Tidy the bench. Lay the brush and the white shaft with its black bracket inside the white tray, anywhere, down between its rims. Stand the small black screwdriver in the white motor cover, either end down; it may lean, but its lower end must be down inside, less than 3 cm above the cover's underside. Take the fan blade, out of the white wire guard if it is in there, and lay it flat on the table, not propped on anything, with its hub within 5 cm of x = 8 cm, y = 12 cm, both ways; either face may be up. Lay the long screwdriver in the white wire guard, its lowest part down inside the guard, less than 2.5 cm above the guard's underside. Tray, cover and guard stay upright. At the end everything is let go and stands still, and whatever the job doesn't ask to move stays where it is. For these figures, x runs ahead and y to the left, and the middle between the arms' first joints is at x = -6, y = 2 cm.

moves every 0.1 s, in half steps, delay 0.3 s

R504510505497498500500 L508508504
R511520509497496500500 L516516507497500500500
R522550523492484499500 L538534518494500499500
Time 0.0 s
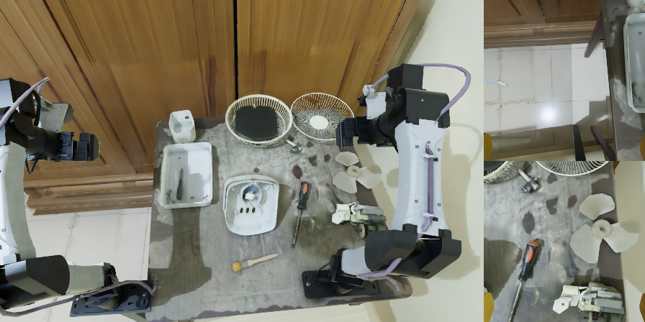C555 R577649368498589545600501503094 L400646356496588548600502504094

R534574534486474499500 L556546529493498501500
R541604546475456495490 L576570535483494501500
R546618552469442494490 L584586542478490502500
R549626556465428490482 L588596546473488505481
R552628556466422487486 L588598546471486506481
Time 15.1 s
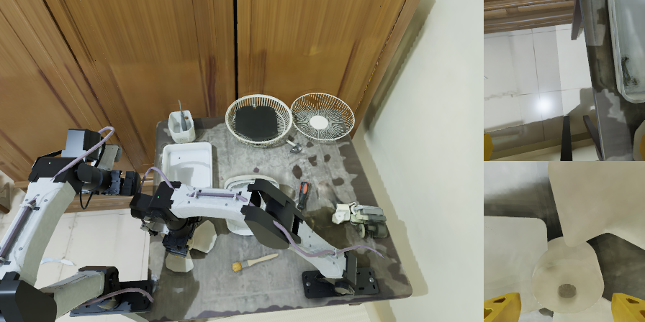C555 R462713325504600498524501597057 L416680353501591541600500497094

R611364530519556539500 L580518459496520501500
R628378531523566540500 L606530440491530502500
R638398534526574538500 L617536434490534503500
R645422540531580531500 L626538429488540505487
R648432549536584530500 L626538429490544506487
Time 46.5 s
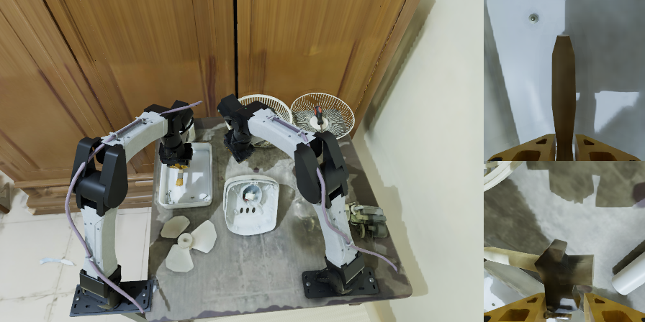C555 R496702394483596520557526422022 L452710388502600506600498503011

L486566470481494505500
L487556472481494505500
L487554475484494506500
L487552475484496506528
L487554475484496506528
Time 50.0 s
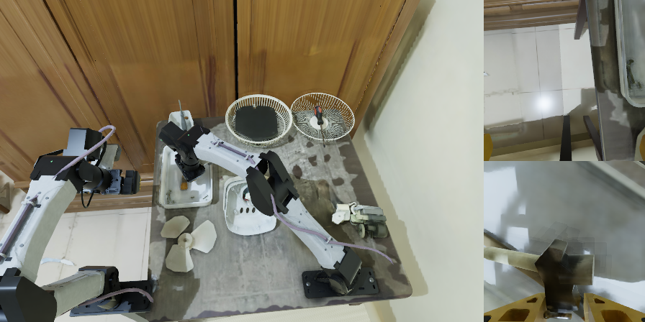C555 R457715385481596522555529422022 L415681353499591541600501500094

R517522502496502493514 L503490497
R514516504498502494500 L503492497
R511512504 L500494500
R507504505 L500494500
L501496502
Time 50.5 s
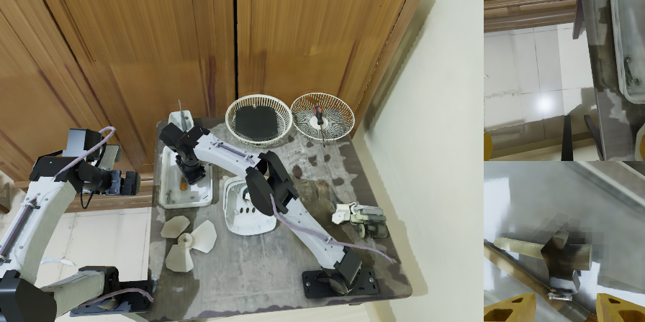C555 R458717385483596522555527421038 L416680353500591541600501498094

L500496503
R497496500 L500496503
R497496500 L500496503
R496496501 L500496503
R496496501 L500496503
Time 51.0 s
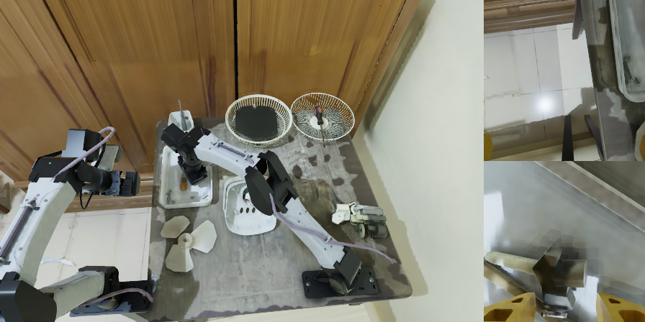C555 R459719385485597521555526420038 L416680352501591541600501497094

R496496501 L500496503
R496496501 L500496503
R497496500 L500496503
L500496503
L500496503
L500496503
L500496503
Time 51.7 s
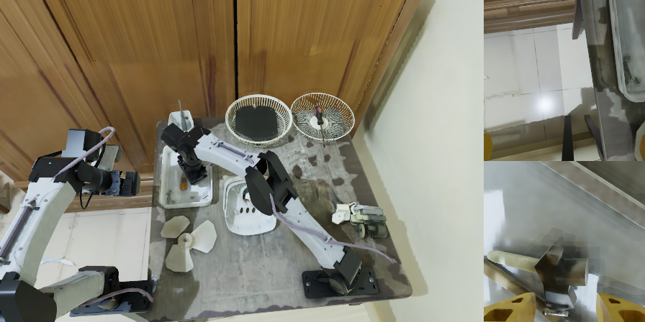C555 R459718385485597521555526421038 L416680352501591541600501497094

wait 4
R499486498501500502500
R499474498504500505500
R497448500506500508500
R500424497508500509500
R517384486508500509530
R537356472505500506530
R552358459503500503540
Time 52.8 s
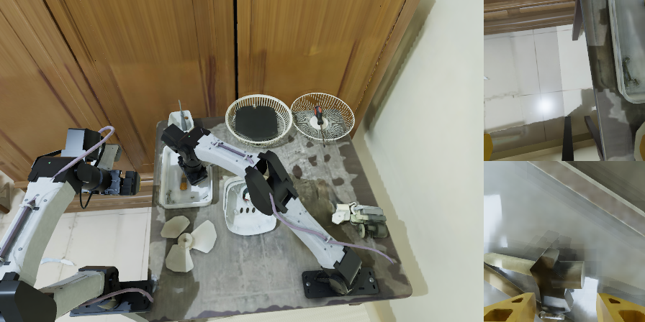C555 R459718385485597521555526420038 L416680353501591542600501497094

R557374455503500503527
R549412462500500500513
R538442471
R520468483
R514480488
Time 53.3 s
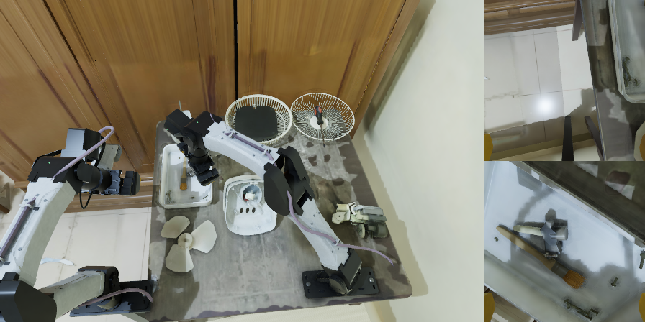C555 R469695378485597521555526421093 L416680353501591542600501497094

R509480492
R508478494
R508474494
R508474494
R505476496
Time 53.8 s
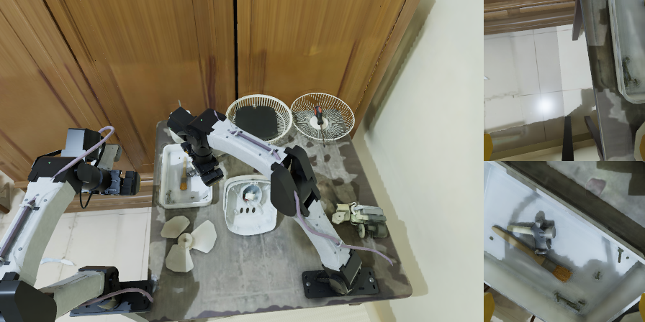C555 R470694377486597520555525420093 L416680353501591542600501497094

R503484497
R502496499
R502504499
R502504499
hold
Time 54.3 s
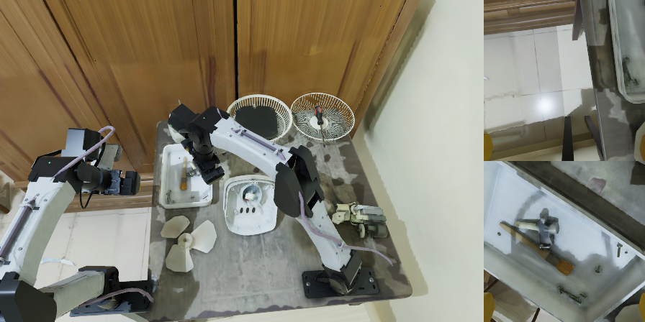C555 R471690376484596522555527421093 L416680353501591541600501497094

hold
hold
hold
hold
hold
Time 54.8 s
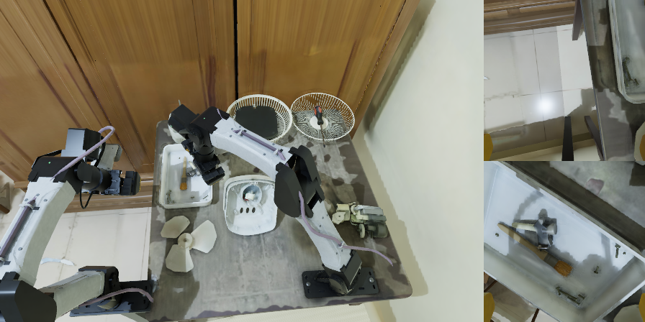C555 R471691376485596521555526421093 L416680353501591541600501497094

hold
hold
hold
hold
hold
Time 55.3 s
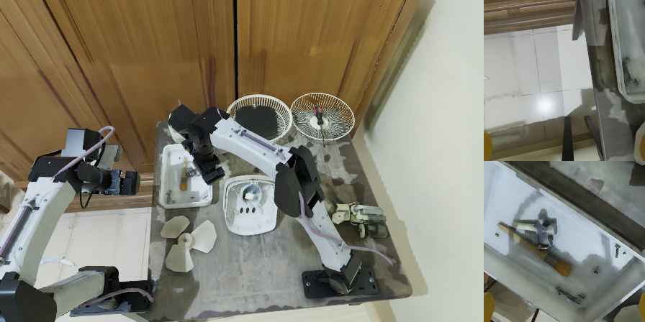C555 R471691376485596521555526421093 L416680353501591541600501497094

hold
hold
hold
hold
hold
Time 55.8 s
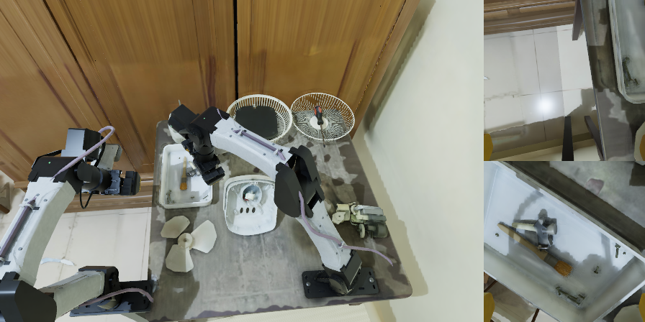C555 R471691376485596521555526421093 L416680353501591541600501497094

done
